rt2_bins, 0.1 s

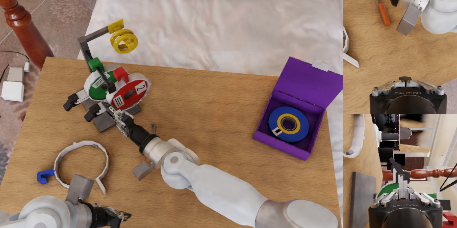R 607 231 217, 55 83 -1, 1 0 100, 20. L 320 101 155, 28 -41 -87, -26 -90 35, 0. Camera 154 -41 1076, 47 8 -88, 16 -99 0

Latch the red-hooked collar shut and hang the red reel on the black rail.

0 133 137 128 128 128 128 255 128 128 128 128 128 128 255
